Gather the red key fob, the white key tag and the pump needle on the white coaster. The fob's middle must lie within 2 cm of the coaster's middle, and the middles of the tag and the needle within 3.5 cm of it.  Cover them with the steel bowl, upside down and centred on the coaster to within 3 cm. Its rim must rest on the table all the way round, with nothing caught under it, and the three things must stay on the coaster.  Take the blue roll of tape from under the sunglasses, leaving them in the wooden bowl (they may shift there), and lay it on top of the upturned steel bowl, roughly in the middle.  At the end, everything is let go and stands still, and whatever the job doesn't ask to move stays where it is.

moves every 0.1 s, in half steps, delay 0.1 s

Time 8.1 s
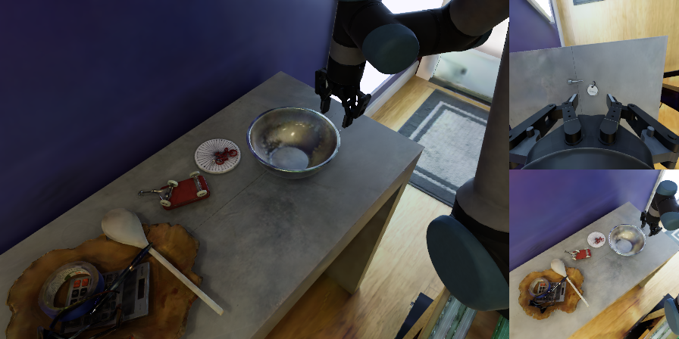C549 R543655421500600500565500424056

R502552502
R502550500
R502538500
R502528498
R502512498
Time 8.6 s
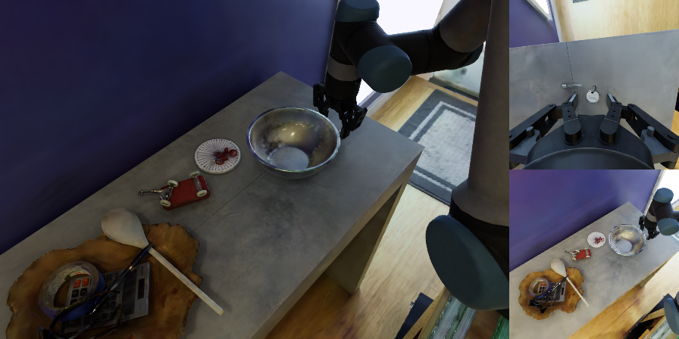C549 R543664421500600500565500424056

R502506498
hold
hold
R500500500500500500488
R500500500500500500488
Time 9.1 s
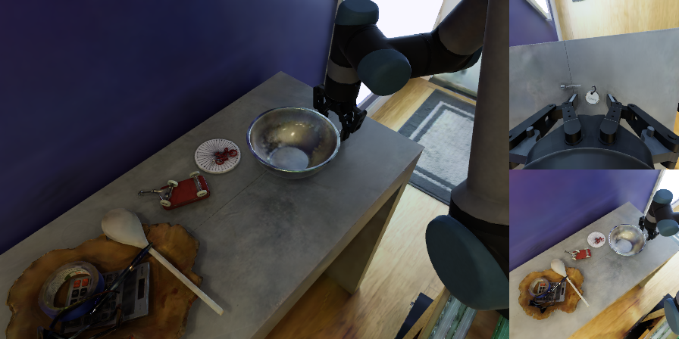C549 R543666421500600500565500424056

R500500500500500500490
hold
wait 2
R500500500500502500491
R500500500500502500491
R500500500500500500484
